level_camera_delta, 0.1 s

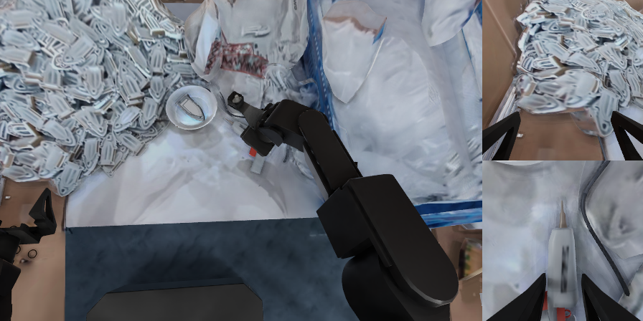R 66 668 251, -26 95 18, 59 1 81, 38. L -409 614 94, -6 35 94, 100 1 6, 99. Camera 685, 5 96 27, 100 -5 0

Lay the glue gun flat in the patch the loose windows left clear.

R497503499499500500462 L500500500500500500501
